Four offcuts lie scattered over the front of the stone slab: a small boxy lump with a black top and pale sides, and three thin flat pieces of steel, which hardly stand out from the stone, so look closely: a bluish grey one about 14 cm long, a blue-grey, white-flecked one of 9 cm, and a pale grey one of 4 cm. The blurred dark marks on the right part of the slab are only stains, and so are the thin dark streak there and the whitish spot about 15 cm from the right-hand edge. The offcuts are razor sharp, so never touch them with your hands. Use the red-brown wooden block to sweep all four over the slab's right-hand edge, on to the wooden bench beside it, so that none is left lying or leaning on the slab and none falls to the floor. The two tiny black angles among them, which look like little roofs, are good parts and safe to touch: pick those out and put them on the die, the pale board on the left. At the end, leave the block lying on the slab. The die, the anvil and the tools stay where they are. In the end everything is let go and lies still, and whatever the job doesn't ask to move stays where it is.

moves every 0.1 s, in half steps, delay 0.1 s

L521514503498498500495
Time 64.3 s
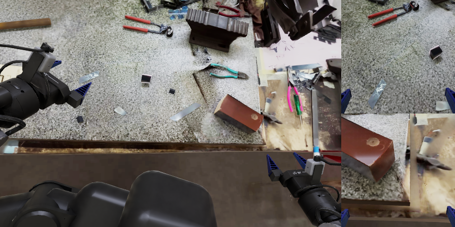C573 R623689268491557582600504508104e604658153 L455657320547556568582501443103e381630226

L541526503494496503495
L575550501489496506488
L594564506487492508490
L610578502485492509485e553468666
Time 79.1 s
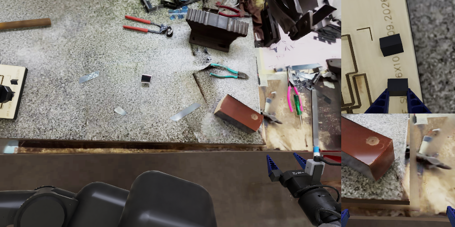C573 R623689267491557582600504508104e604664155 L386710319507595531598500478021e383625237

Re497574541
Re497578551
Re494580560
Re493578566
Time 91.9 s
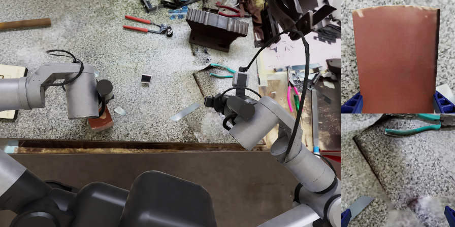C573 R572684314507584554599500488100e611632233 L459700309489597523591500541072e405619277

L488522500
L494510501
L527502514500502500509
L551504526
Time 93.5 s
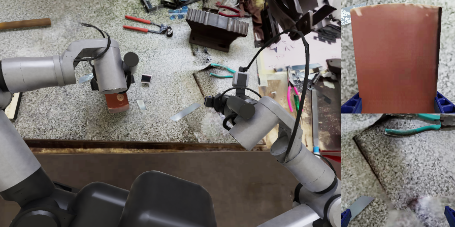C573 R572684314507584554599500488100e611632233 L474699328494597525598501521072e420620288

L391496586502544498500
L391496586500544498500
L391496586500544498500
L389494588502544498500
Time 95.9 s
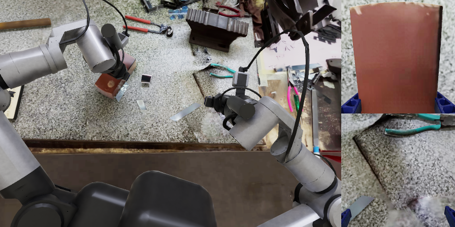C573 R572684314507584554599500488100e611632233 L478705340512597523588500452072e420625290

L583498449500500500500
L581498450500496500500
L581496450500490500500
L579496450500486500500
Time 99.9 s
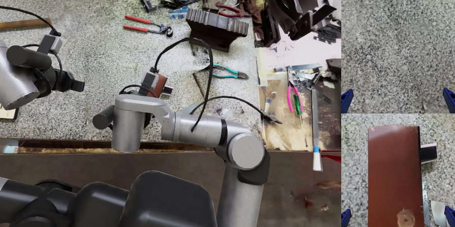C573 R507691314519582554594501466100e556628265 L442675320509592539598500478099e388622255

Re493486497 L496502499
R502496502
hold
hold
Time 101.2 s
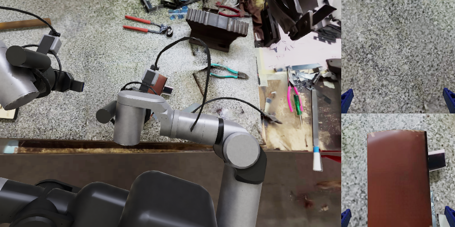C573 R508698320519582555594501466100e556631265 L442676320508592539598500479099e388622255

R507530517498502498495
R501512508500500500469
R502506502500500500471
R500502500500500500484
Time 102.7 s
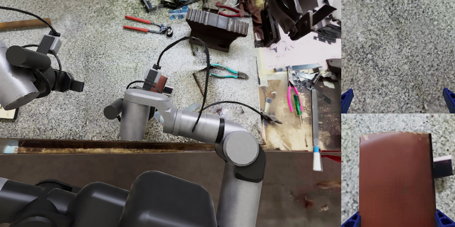C573 R511703322517582555595501470072e560634265 L442676320508592539598500479099e388622255

R569502454498478498500
R577502452498478498500
R577502454500480500500
R578502460500476500500e609516447
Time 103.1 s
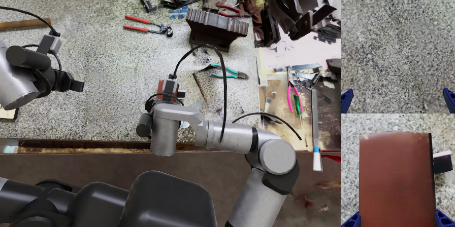C573 R525703314508582557599500485072e580632260 L442676320508592539598500479099e388622255

R581504466500474500500e609520435
R583502474500476500500
R586502479498478500500
R587502489498484500500
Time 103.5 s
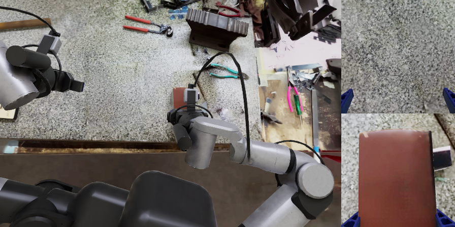C573 R540704309499582558600500502072e600634248 L442676320508592539598500479099e388622255

R591500497500488500500
R590500503500492500500e550510425
R590500507500496500500e539512432
R593500512500504502500
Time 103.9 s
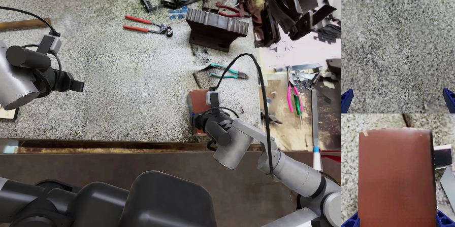C573 R560704308492582556599500514072e614634230 L442676320508592539598500479099e388622255

R598500516500510500500
R606500516500512500500
R612500515500512500500
R626500513500514500500
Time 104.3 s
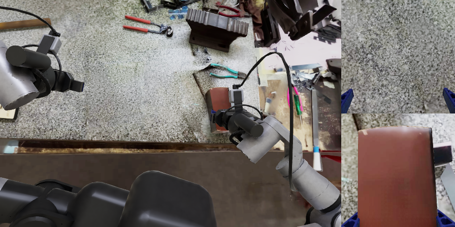C573 R580704311494582557600500510072e618634219 L442676320508592539598500479099e388622255

R630500510500514500500e512510461
R637500505500514498500e510512466
R636500503500514500500
R638498501502510500504
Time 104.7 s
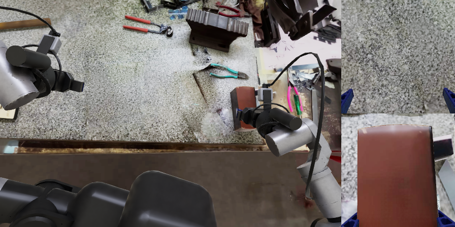C573 R606705312499582557600500502072e620635212 L442676320508592539598500479099e388622255

R638498499
R585490500
R531482501
R476484504
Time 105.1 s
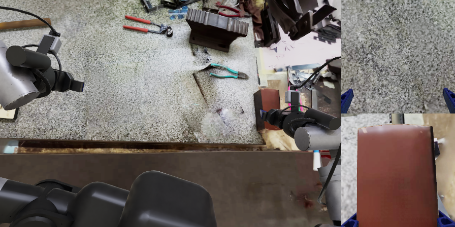C573 R627705311501583556600500498072e621636210 L442676320508592539598500479099e388622255

R459484507
R437488509
R426490509e499508506
R438490506e501510506
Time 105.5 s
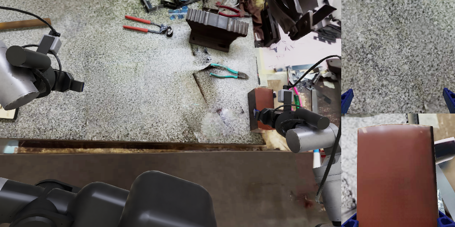C573 R618704312502583556600500497072e621635210 L442676320508592539598500479099e388622255

R456490505
R485496505
R493502505
R499498504
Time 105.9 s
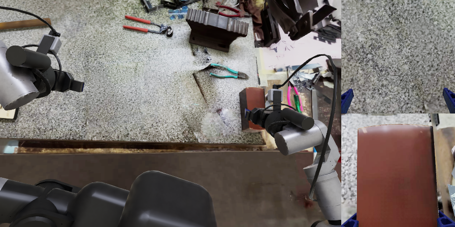C573 R611705312501582557600500498072e621636211 L442676320508592539598500479099e388622255

R499494504
R497494505
R497494505
R499494504
R499494504
R499494504
R498496502
R498496502
R500496502
hold
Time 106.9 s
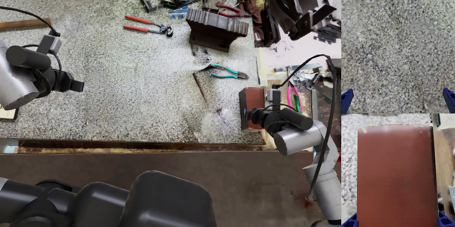C573 R611705312501582557600500499072e621637211 L442676320508592539598500479099e388622255

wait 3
R500500500500500500529
R500500500500500500529
R499506496498500500518
R501508496
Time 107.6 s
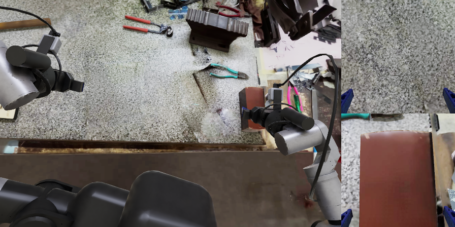C573 R611703313501581558600500499098e621636211 L442676320508592539598500479099e388622255

R501506496
R499506496
R498504498
hold
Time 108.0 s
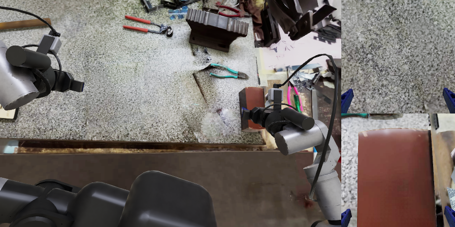C573 R611704312501582558600500499099e621636211 L442676320508592539598500479099e388622255

hold
R499480484
R499458470
R519422458
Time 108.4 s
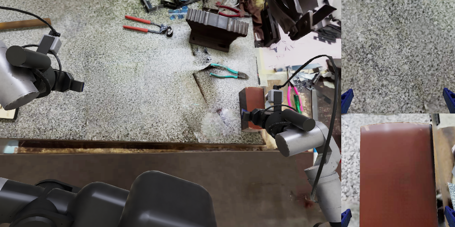C573 R611702310501582557600500498099e621635208 L442676320508592539598500479099e388622255

R532402450
R555398456
R563408465
R553434477
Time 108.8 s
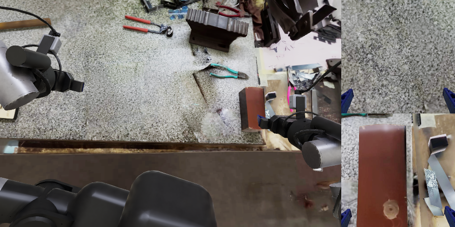C573 R618685300500583556600500500099e620627199 L442676320508592539598500479099e388622255

R534454486
R515478493
R506488501
hold
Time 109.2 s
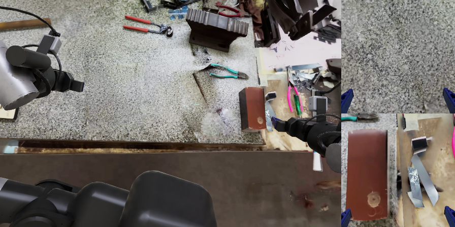C573 R625677297501582557600500498099e619624195 L442676320508592539598500479099e388622255

hold
hold
hold
hold
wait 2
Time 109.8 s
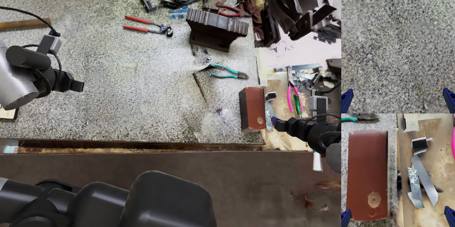C573 R624677297501582557600500499099e619624195 L442676320508592539598500479099e388622255

hold
hold
hold
hold
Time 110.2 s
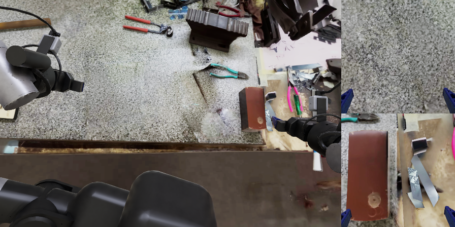C573 R624677297501582557600500499099e619624196 L442676320508592539598500479099e388622255

hold
hold
hold
hold
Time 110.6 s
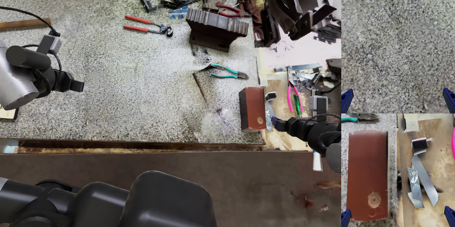C573 R624677297501582557600500499099e619624196 L442676320508592539598500479099e388622255

hold
hold
hold
hold
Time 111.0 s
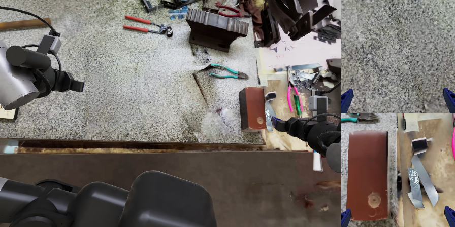C573 R624677297501582557600500499099e619624196 L442676320508592539598500479099e388622255

done
